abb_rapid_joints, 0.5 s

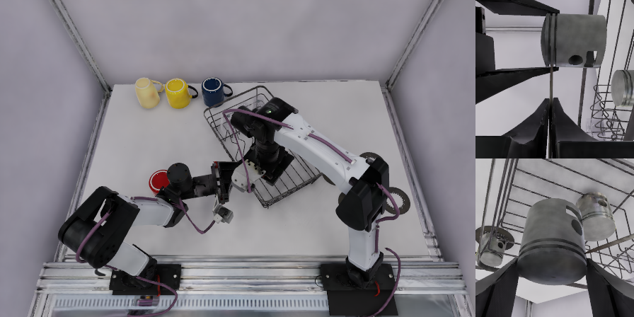R joints 46 111 112 -91 1 -96, 275 -65 192, 0 0 -100, 60 80 0, 58. L joints -33 87 21 65 47 91, 264 17 189, 19 -98 -1, -1 1 -100, 2. Camera -156 7 954, 51 3 -86, 0 -100 -3
T_ROB_R: MoveAbsJ [46.3,111.2,112.2,-91.3,0.7,-96.1], vmax, fine, tool0;
T_ROB_R: g_MoveTo 58.2;
T_ROB_L: MoveAbsJ [-32.6,86.6,21.1,64.5,46.6,90.6], vmax, fine, tool0;
T_ROB_L: g_MoveTo 1.6;

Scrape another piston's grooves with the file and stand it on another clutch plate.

T_ROB_R: MoveAbsJ [46.7,111.2,111.7,-90.8,0.7,-95.3], vmax, fine, tool0;
T_ROB_R: g_MoveTo 17.3;
T_ROB_L: MoveAbsJ [-33.0,86.7,21.2,64.2,46.6,96.9], vmax, fine, tool0;
T_ROB_L: g_MoveTo 0.0;
